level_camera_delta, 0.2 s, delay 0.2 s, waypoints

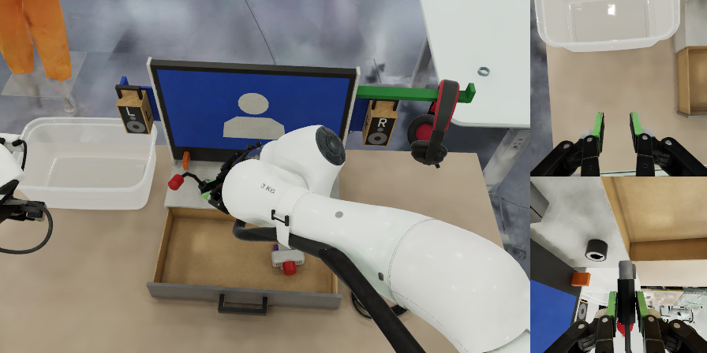R -114 836 557, -63 74 25, -27 10 -96, 21. L -430 748 445, 2 92 39, 100 1 -7, 31. Camera 1009, 0 82 58, 100 0 0

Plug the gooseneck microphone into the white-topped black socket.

R490500531501498536479 L500500500500500500499
